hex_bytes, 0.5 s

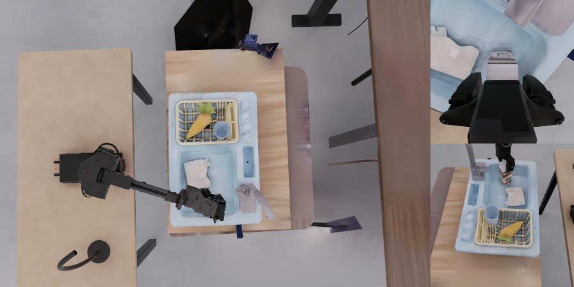R -7 1032 -72, 1 100 1, 56 0 -83, 51. Camera 1156, 0 100 9, 100 0 0

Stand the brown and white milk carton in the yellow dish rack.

7FB8048017BC82680F646
